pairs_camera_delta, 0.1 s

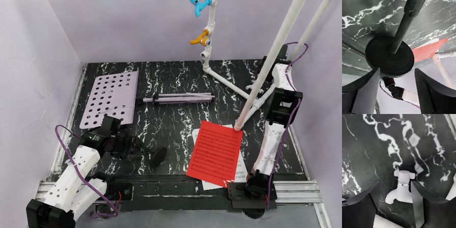R 485 -210 1144, 10 -14 99, 87 50 -1, 45. L -133 152 885, 41 24 88, 21 -96 17, 50. Camera 949, -2 -52 -86

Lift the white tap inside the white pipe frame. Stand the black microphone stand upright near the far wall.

R: position x=-1 y=-8 z=-5 rotation rx=+0.4 ry=+0.7 rz=+0.8 grip=+1 | L: position x=+5 y=+6 z=+3 rotation rx=-3.4 ry=+1.5 rz=-3.3 grip=+1
